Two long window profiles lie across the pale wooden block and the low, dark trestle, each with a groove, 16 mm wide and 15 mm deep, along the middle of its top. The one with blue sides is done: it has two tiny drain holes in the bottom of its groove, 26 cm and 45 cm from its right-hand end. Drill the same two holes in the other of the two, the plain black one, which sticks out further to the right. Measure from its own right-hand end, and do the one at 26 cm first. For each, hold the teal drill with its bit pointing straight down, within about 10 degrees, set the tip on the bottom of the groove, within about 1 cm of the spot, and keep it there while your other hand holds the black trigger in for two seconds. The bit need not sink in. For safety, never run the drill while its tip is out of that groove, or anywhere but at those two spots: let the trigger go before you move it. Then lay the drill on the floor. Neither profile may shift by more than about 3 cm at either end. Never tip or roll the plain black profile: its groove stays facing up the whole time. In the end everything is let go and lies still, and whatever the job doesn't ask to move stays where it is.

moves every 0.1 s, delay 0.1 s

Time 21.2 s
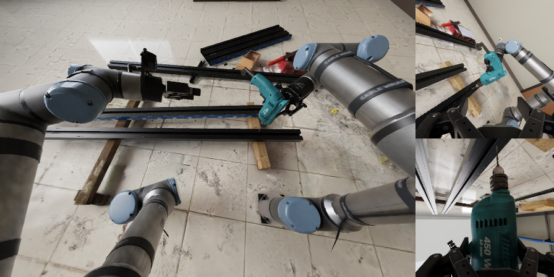C566 R561607334418531452550499413080 L494580331594531513533421448088

L554476491491502472500
L558476493488500469500
L560478496485497468500
L559485501483493468500
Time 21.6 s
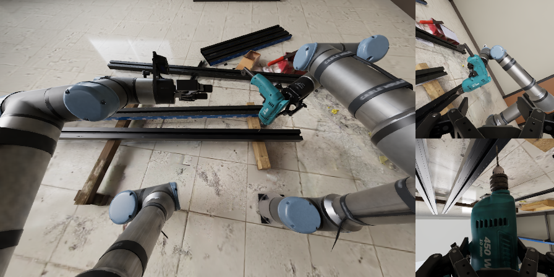C566 R561607334418531452550499413080 L507574329599508510512412454088

L556495506480489471500
L553509510478485476500
L548525513476482482500
L543541513475480488500
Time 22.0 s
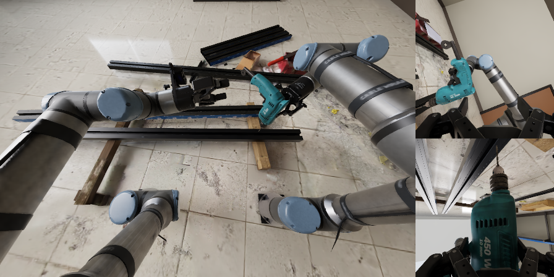C566 R561607334418531452550499413080 L521573331597486519493405469088

L538554512476480495500
L532563508477480501500
L526567504479482505500
L520565500482484508500
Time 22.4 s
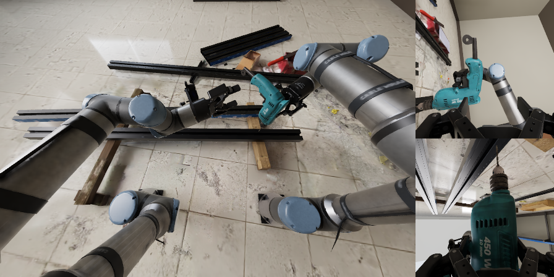C566 R561607334418531452550499413080 L530585334592487538492401488088

L514558497486487508500
L509545496490491507500
L505530496494494505500
L502517497496497503500
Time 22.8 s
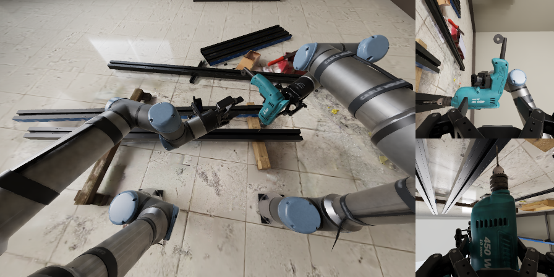C566 R561607334418531452550499413080 L533598333588498548498400498088

L501509499498498502500
L500504499
hold
hold
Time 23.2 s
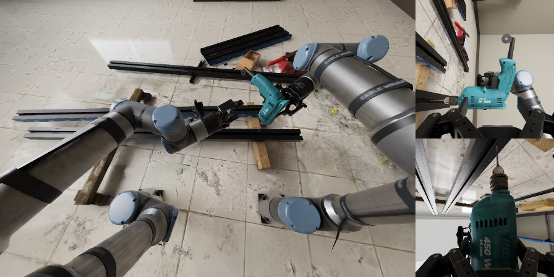C566 R561607334418531452550499413080 L533600333587500549500400500088

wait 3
R500503500 L505499504
R500506500 L509499508
R500509499 L514499512
R500512499 L517498515
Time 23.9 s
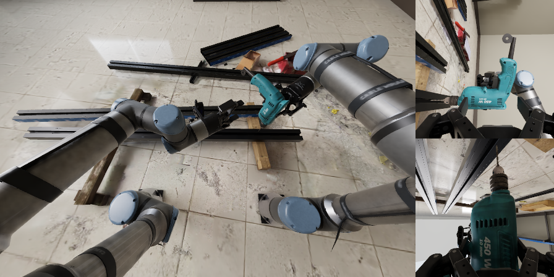C566 R561607334418531452550499413080 L534600334587500549500400500088

R499513499 L518499516
R499514499 L519499517
R499512499 L516499515
R499512499 L516499515
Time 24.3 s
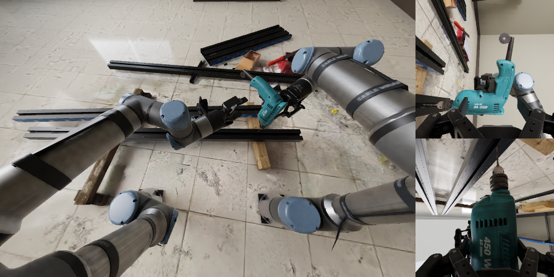C566 R561610334418531452550500413080 L539600337587500549500400500088

R499512499 L517499515
R499512499 L518499516501500499500
R500513499 L519499516
R500513499 L519499517
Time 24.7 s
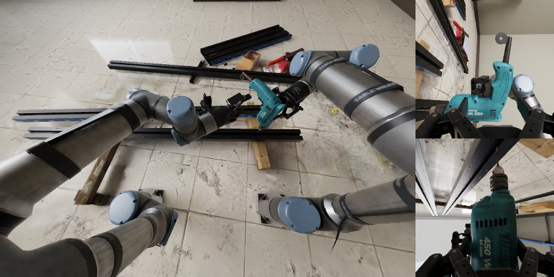C566 R561613334418531452550500413080 L543600341587500549500400500088

R500513499 L519499517
R500511499 L517500515
R500509499 L516500513
R500506500 L516500512
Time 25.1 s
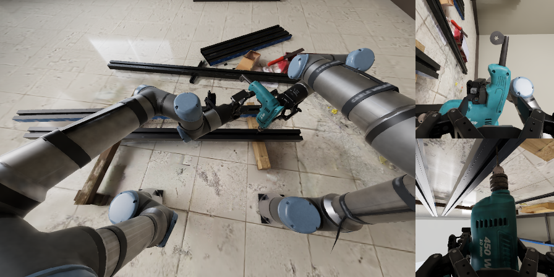C566 R561616334418531452550500413080 L547600344587499549500400499088

R500504500 L516500510
R500503500 L515500510
R500503499 L514500509
R500502499 L513500508
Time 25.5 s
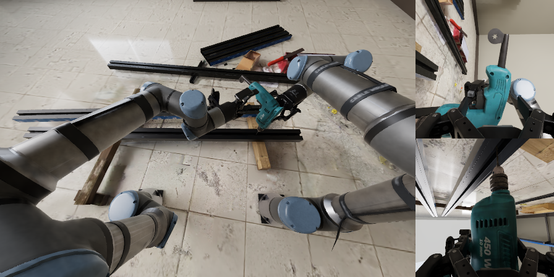C566 R561616334418531452550500413080 L550600347587499549500400499088

R500502499 L512500507
L511500506
L510500506
L509500506
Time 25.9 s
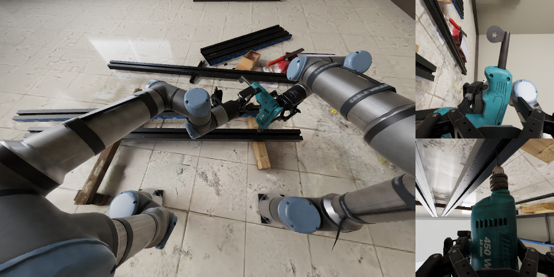C566 R561617334418531452550499413080 L553600348587499549500400499088

L508500505
R500501500 L507500505
L507500504
L506500504
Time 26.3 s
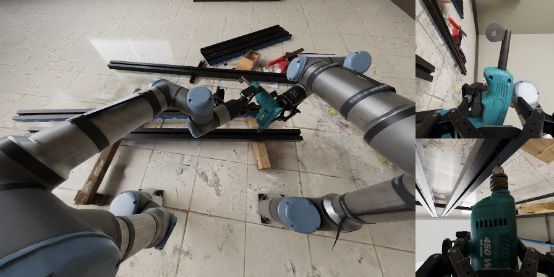C566 R561617334418531452550499413080 L555600349587499549500400499088

L506500503
L505500503
L505500503
L504500503
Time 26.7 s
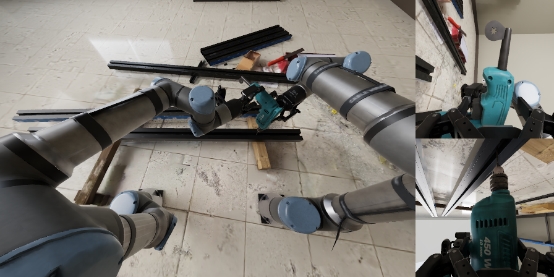C566 R561617334418531452550499413080 L556600350587499549500400499088

L504500503
L504500503
L504501503
L504501503
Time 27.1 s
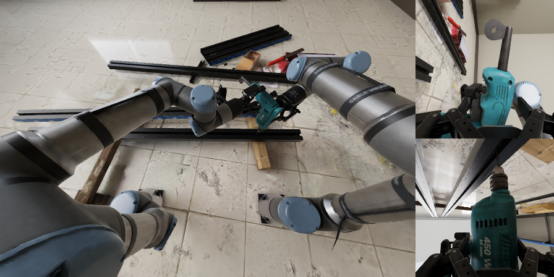C566 R561617334418531452550499413080 L557600351587499549500400499088

L503501502
R500501500 L504500502
R500502500 L504500502
R500503500 L504500502
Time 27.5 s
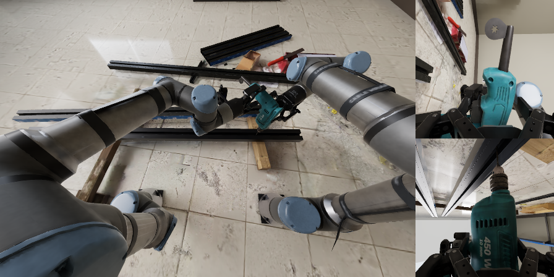C566 R561617334418531452550499413080 L558600351587499549500400499088

R500503500 L503500502
R500502500 L502500502
hold
hold
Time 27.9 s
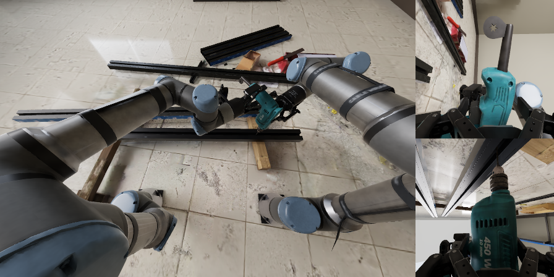C566 R561618334418531452550499413080 L558600352587499549500400499088

hold
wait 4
L500500499500501500460
L500500499500501500460
L500500499500501500460
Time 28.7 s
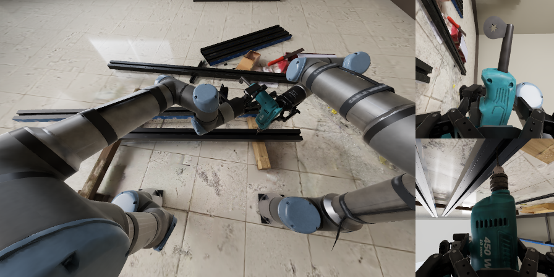C566 R561618334418531452550499413080 L559600351587499549500400499088

hold
L499500501500500500460
L500500501500500500460
L500500500500500500460
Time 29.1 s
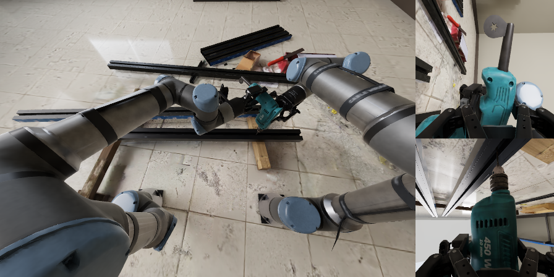C566 R561618334418531452550499413080 L559600351587499549500400499061

L500500500500499500460
hold
hold
hold
hold
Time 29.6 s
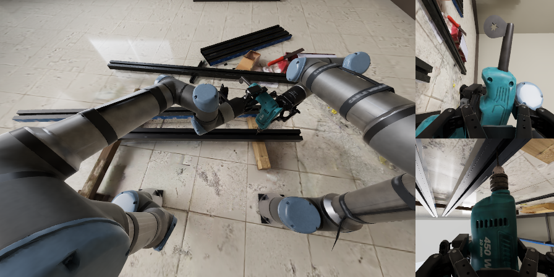C566 R561618334418531452550499413080 L559600351587499549500400500061

hold
hold
hold
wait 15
L500500500500500500527
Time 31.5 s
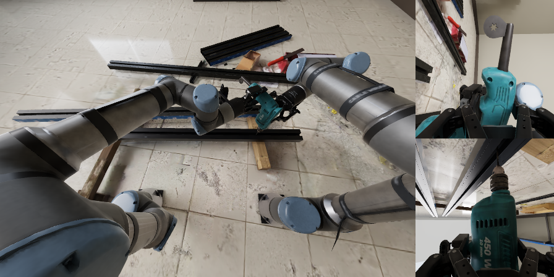C566 R561618334418531452550499413080 L559600351587499549500400500061

L500500500500500500527
L500500500500500500527
L500500500500500500527
L500500500500501500526
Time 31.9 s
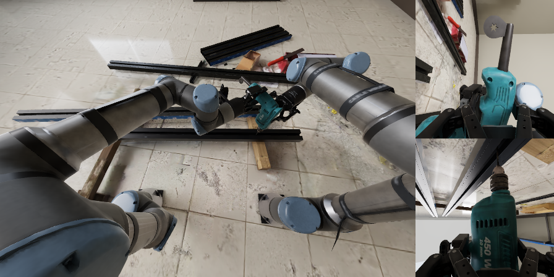C566 R561618334418531452550499413080 L558600352587499550500400500079

L500500499500501500509
hold
hold
hold
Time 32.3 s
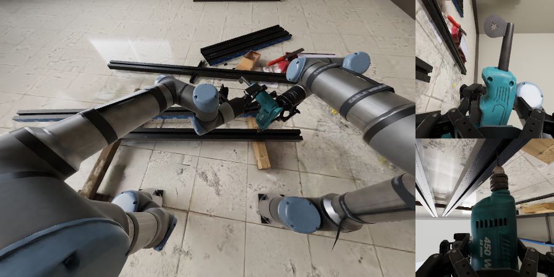C566 R561618334418531452550499413080 L559600351587499549500400500088

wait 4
R498496499 L497495500
R495490499 L495490500
R494488499 L494489500
R489487500 L490489500
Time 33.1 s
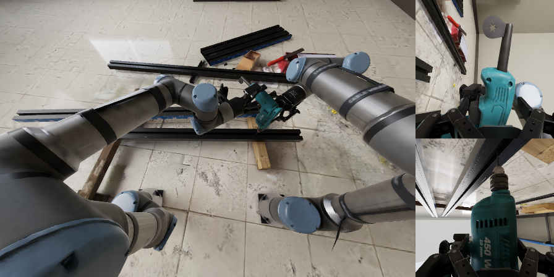C566 R560617334418531452550499414080 L558599351587500549500400500088

R485487501 L485490501
R481489501 L481492501
R478490501 L478494500
R476491501 L477495500
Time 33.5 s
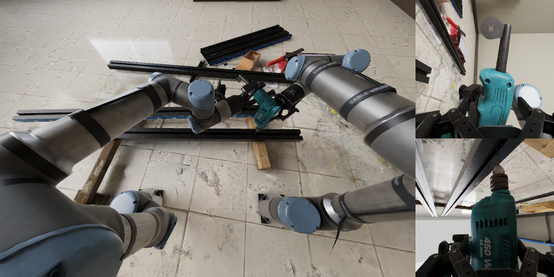C566 R557615334418531452550499414080 L554597352587499549500400499088

R475492500 L476495499
R475492500 L476495499
R476492500 L477495499
R476493500 L477496500
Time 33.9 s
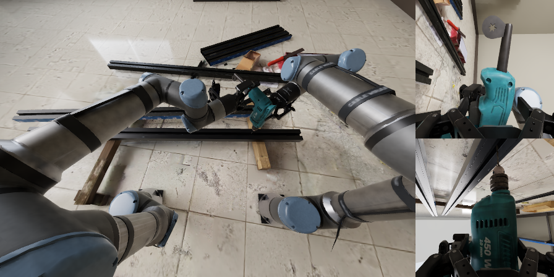C566 R551613334418531452550499414080 L549595352587499549500400499088

R476494500 L476497500
R475495500 L476498500
R475495500 L475498500
R475496500 L475499500
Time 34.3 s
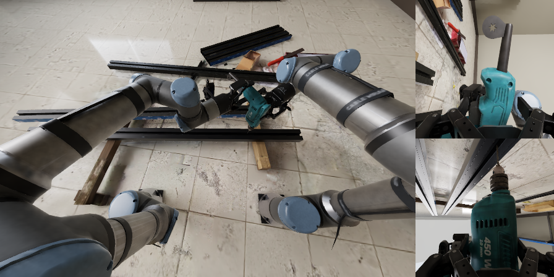C566 R545612334418531452550499414080 L543595352587499549500400499088

R474496500 L475499500
R474496500 L475499499
R475496500 L476499499
R475496500 L476499499
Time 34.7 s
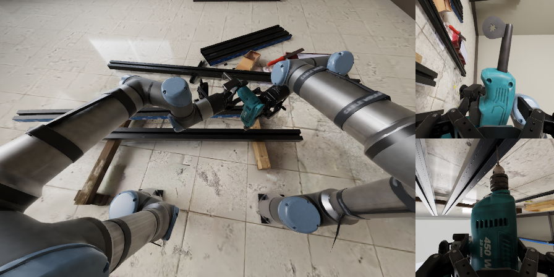C566 R539612334418531452550499414080 L537594352587499549500400499088

R476497500 L476500499
R475497500 L476500500
R475498500 L476500500
R475498500 L476500500
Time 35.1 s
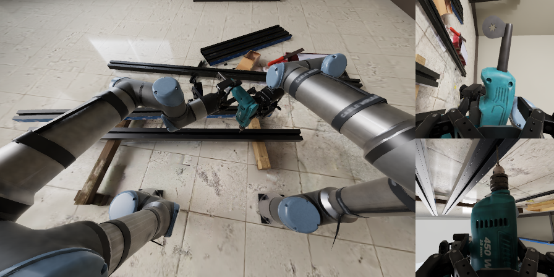C566 R534612334418531452550499414080 L531594352587499549500400499088

R475497500 L475500500
R474497500 L475500500
R475497500 L476501499
R475498500 L476502499
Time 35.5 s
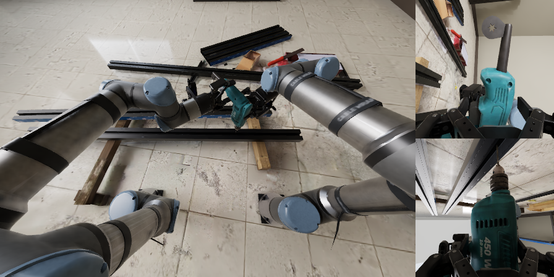C566 R528612334418531452550499414080 L525594352587499549500400499088

R476500500 L477503499
R477500500 L478503500
R478501500 L479504500
R480501500 L481503500
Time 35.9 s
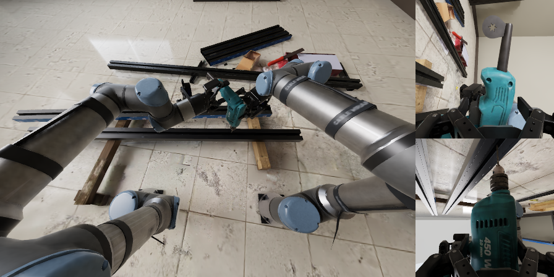C566 R522612334418531452550499414080 L520595352587499549500400500088

R482501500 L482503500
R483500500 L484503500
R485500500 L486503500
R486500500 L487503500
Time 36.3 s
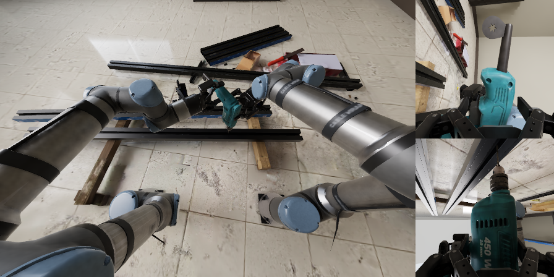C566 R518613334418531452550499414080 L515595352587499549500400500088

R487500500 L488503499
R489500500 L489502499
R490500501 L491502499
R492501501 L493503500
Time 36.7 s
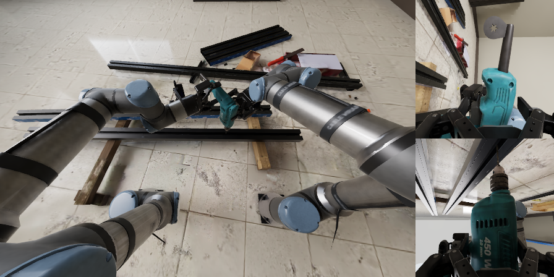C566 R515613334418531452550499414080 L513596352587499549500400500088

R494502501 L495504500
R495503500 L497504500
R496503500 L498504500
R497503500 L498504500
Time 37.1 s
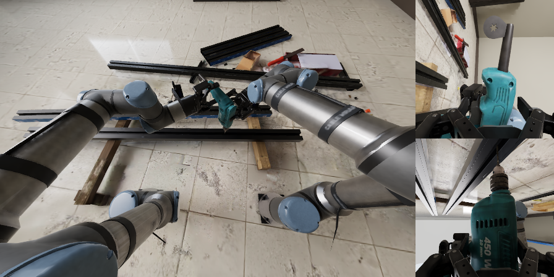C566 R514614334418531452550499414080 L512597352587499549500400499088

R497503500 L498504500
R498503500 L498505500
R498503500 L498505500
R498503500 L499505500
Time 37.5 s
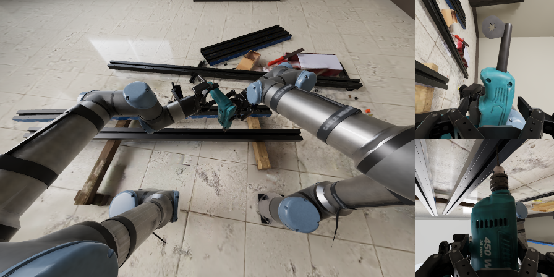C566 R514615334418531452550499414080 L511598352587499549500400499088

R498502500 L499504500
R498502501 L499504500
R498502501 L500503500
R499502501 L500503500
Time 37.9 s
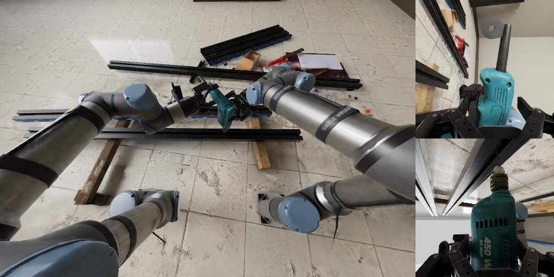C566 R513616334418531452550499414080 L511598352587499549500400499088

L500503500
R499501500 L500503500
R499502500 L500502500
R500503500
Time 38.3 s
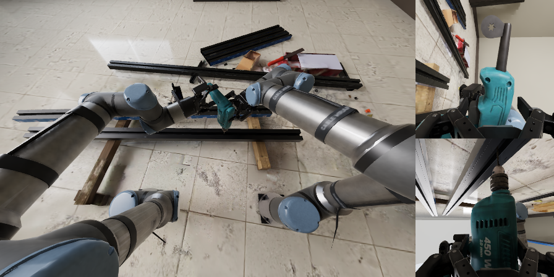C566 R513617334418531452550499413080 L511599352587499549500400499088

R500503500
R500503500
R500503500
R500502500
R500502500
R500502500
R500502499
R500502499
R501502499
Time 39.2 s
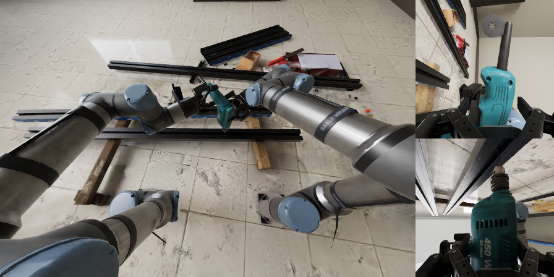C566 R513617335418531452550499413080 L511599352587499549500400500088

R501502499
R501502499
R501502499
R501502500
R501502499 L500500500500500500460
R501502499 L500500500500500500460
R501502500 L500500500500500500460
R501502500
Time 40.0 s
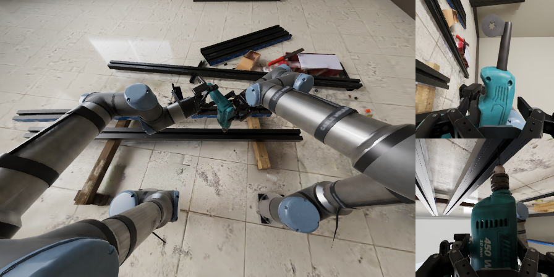C566 R513617335418531452550499413080 L511599352587500549500400500076

R501502500 L500500500500500500460
R501502499 L500500500501500500460
R501502499 L500500500501500500460
R501502499 L500500500501500500460
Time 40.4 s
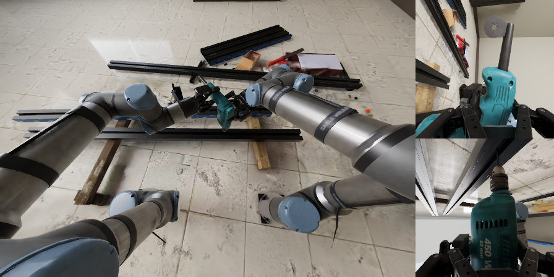C566 R513617335418531452550500413080 L511599352587499549500400500061

R501502499
R501502499
R501502499
R501502499
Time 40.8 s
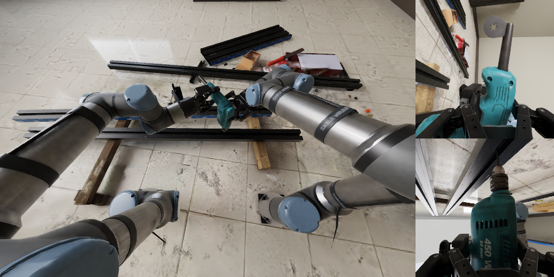C566 R513617335418531452550500413080 L511599352587499549500400499060

R501502500
R501502500
R501502499
R501502499
R501502499
R501502499
R501502499
R501502500
R501502500
R501502500
R501502499
R501502499
R501502499
R501502499
R501502500
R501502500
R501502499
R501502499
R501502500
R501502500
R501502500
R501502500
R501502500
R501502500
R501502499
R501502499
R501502500
R501502500 L500500500499500500528
R501502500 L500500500499500500528
R501502500 L500500500499500500528
R501502500 L500500500500500500528
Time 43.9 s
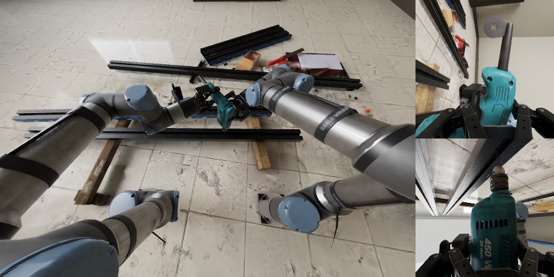C566 R513617335418531452550500413080 L511599352587499549500400499061

R501502499 L500500500500500500526
R501502499 L500500500500500500509
R501502500
R501502500
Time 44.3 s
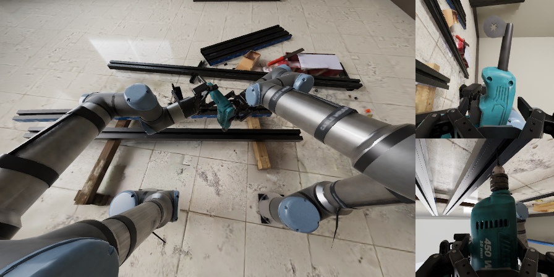C566 R513617335418531452550499413080 L511599352587499549500400499088

R501502500
R501502500
R501502500
R501502499
R501502499
R501499499 L496498497
R501496500 L491495495
R501492500 L486493492
R501489500 L483492490
R500486500 L481491489
R499484501 L481491488
